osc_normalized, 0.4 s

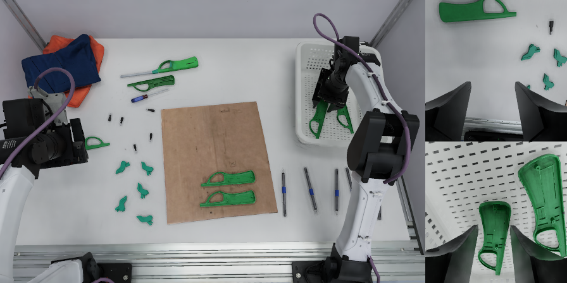R 498 -357 26, 24 -8 -97, -33 -95 0, 44. L 277 347 151, 48 5 -88, 12 -99 1, 54. Camera 10 10 870, 39 -2 -92, -1 -100 1

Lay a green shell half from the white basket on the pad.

[-0.001, 0.000, -0.005, -0.007, 0.008, -0.001, 0.05, 0.000, 0.000, 0.000, 0.000, 0.000, 0.000, -0.19]
